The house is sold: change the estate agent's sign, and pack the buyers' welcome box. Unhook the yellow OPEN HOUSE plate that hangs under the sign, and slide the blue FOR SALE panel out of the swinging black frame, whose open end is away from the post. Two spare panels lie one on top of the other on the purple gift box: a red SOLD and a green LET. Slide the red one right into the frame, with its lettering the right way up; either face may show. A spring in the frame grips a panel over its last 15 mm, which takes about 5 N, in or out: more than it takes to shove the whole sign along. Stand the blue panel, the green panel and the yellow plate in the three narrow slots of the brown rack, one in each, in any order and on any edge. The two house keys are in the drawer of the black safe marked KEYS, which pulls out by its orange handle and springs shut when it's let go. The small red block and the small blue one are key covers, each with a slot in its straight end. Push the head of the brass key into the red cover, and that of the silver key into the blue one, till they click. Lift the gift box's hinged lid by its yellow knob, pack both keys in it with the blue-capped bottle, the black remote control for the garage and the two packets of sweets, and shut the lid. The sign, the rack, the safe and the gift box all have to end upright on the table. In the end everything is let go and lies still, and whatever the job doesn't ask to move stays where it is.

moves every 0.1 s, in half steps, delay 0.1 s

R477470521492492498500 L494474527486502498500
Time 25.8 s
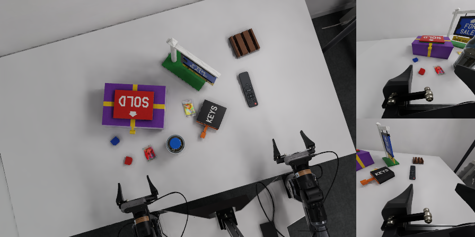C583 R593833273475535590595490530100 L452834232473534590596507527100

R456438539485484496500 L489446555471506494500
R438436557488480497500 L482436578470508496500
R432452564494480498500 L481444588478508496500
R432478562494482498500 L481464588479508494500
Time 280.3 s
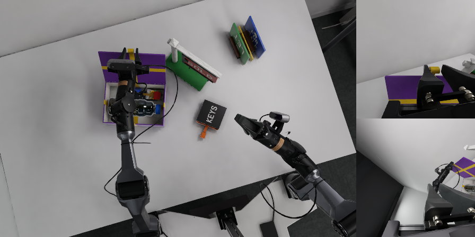C583 R538769284418467546477594526020 L452803346504535594600500495033

L497502503
L497502503
hold
L498502501500500500495
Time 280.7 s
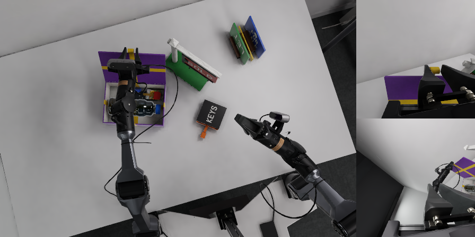C583 R538769284418467546477594526020 L452803347504535594600500495033

L498500501499500502495
L498500499500500500491
L498500499500498500491
L498502499500500500491
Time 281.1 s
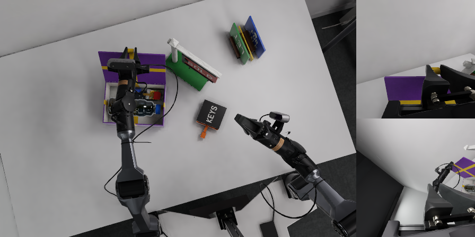C583 R538769284418467546477594526020 L452803347504535594600500496021

L501502498500500500491
L502502499500500500491
L502502499500500500495
L502502499500500500495
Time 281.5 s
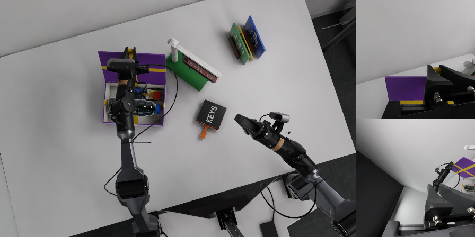C583 R538769284418467546477594526020 L452803347504535594600500496020

L502502499498500499495
L502502499498500499505
hold
hold
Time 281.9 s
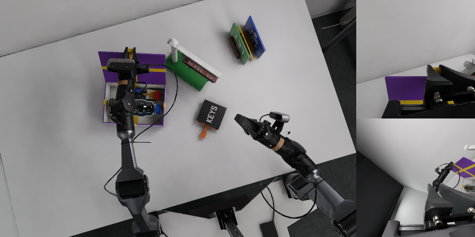C583 R538769284418467546477594526020 L452803347504535594600500496020

hold
L500494471496500501500
L500486442490500499500
L500484427487500501500
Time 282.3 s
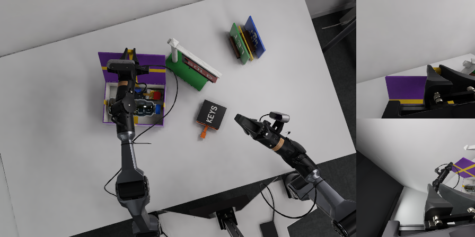C583 R538769284418467546477594526020 L451802343503536593600500497020

L498490418484502499500
L497496414484502499500
L499498416483502501500
L499508415483502501500
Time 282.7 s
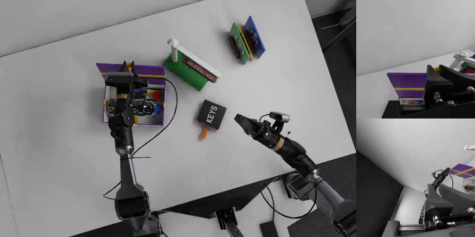C583 R538769284418467546477594526020 L451799330503542590600500497020

L498514412484502499500
L499518416484502499500
L499526416483502501500
L499534416484502499500
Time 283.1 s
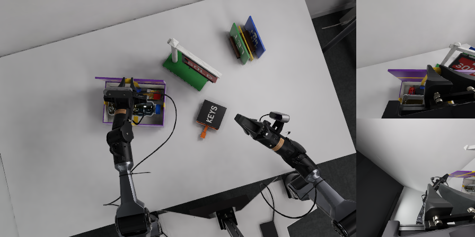C583 R538769284418467546477594526020 L450800316502549587600500497020

L498536418484502499500
L499544423483502501500
L498550427484502499500
L497552429484502499500
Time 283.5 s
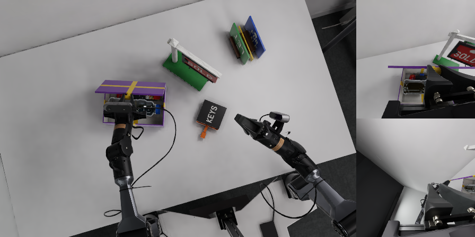C583 R538769284418467546477594526020 L450806303502556583600501497020

L498560433484502499500
L499566437484502499500
L498568441484502499500
L498572448484502499500
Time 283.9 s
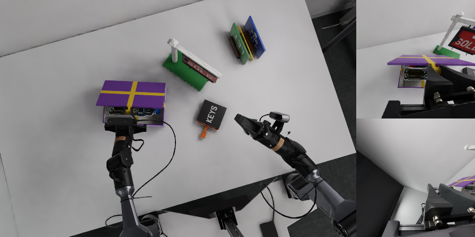C583 R538769284418467546477594526020 L449816292502563577600501497020

L499576454485502500500
L497574460488502499500
L499578466488502499500
L499576473488502499500
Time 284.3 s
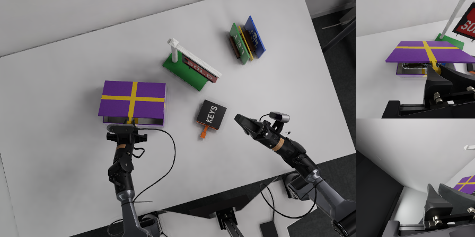C583 R538769284418467546477594526020 L449828284502569572600500497020

L498574477488502499500
L499558483490502499500
L499550489490502499500
L500546492492502500500
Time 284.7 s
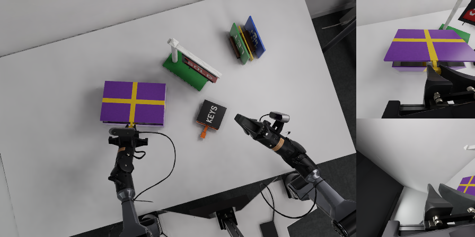C583 R538769284418467546477594526020 L449837281502573569600500496020

L500544492492502500500
L500534494494500500500
L499528496
L499528496494500498500
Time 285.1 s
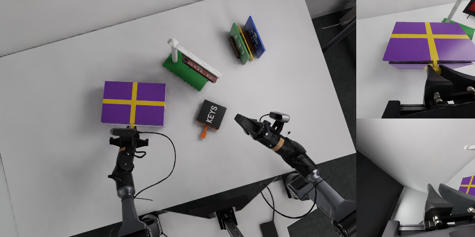C583 R538769284418467546477594526020 L449842281502574567600500496020

L499528496
L499528496494502500500
L499528496
L499528496
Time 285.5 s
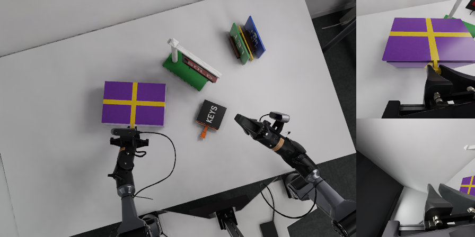C583 R538769284418467546477594526020 L449845280502575566600500496020

L499522496
L499516496
L499512496
L499512496
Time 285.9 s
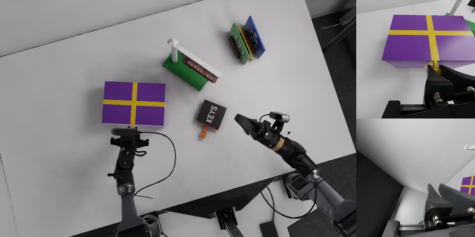C583 R538769284418467546477594526020 L449846280502576565600500496020

L499512496
L499512496
L501510496
L501508496
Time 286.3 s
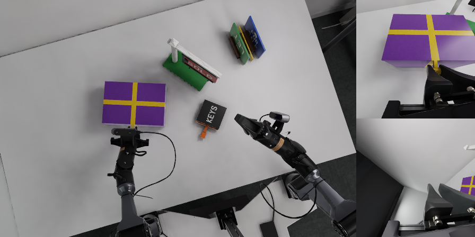C583 R538769284418467546477594526020 L449847280502576565600500496020

L501506496
L501504498
L501504498
L501504498
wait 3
L502500499498500499519
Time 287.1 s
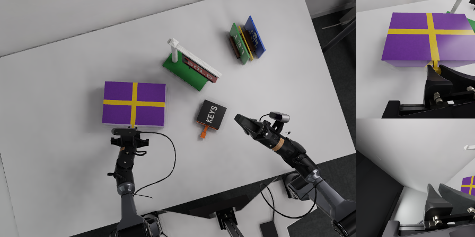C583 R538769284418467546477594526020 L449847280503576565600500496020

L501500498498500499519
L499498502501498498511
L498490508
L500490508
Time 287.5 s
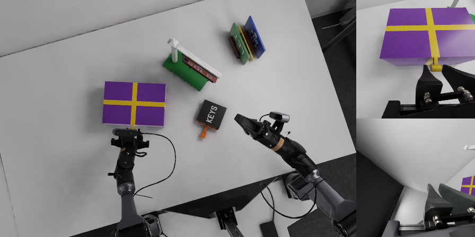C583 R538769284418467546477594526020 L449849279503578563600501494038

L498492508
L498468487
L497446468
L502426449
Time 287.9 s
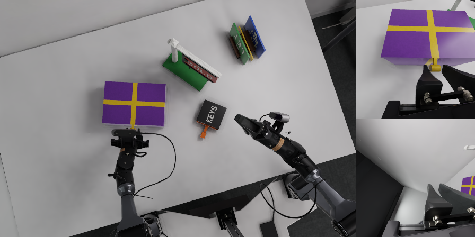C583 R538769284418467546477594526020 L449845278503576564600499497038

L505422437
L513420431
L518420428
L512444451
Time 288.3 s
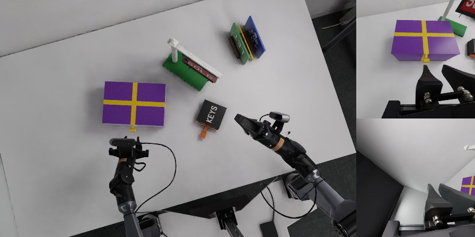C583 R538769284418467546477594526020 L451832267504577564600499495038

L503468476
L498488493
L496492499
L496490501
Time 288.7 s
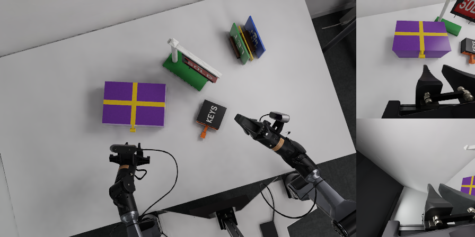C583 R538769284418467546477594526020 L452829264504577563600498496038

L496490501
L498492499
L498494499
hold
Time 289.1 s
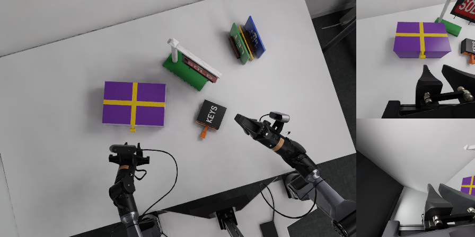C583 R538769284418467546477594526020 L451828264503577564600500496038

hold
hold
hold
hold
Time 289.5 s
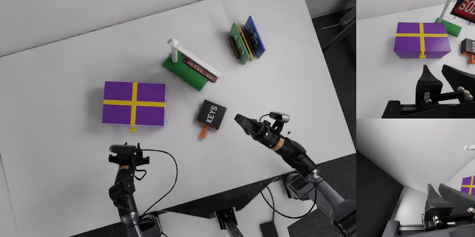C583 R538769284418467546477594526020 L451828264503577564600500496038

hold
hold
hold
hold
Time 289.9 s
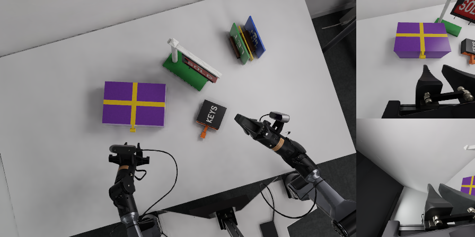C583 R538769284418467546477594526020 L451828264503577564600500496038

hold
hold
hold
hold
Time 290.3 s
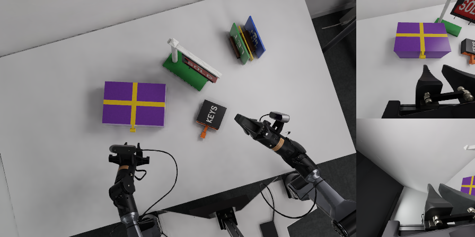C583 R538769284418467546477594526020 L451828264503577564600500496038

done
